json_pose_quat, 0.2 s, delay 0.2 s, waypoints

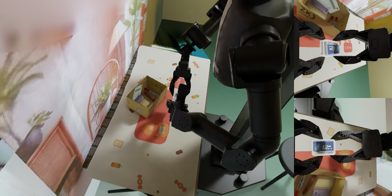R 211 -38 125, -2 53 -85, 100 1 -1, 57. L 211 4 114, 6 -74 -66, -100 0 -10, 56. Camera 184 748 1093, 16 -59 -79, -97 -25 0
{"right": {"position": [0.211, -0.038, 0.125], "rotation": [0.199, -0.679, -0.681, -0.188], "gripper": 0.057}, "left": {"position": [0.211, 0.004, 0.114], "rotation": [0.257, 0.631, -0.659, 0.319], "gripper": 0.056}}

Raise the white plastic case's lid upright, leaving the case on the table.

{"right": {"position": [0.211, -0.038, 0.127], "rotation": [0.230, -0.676, -0.682, -0.155], "gripper": 0.043}, "left": {"position": [0.216, 0.008, 0.106], "rotation": [0.172, 0.544, -0.723, 0.390], "gripper": 0.043}}
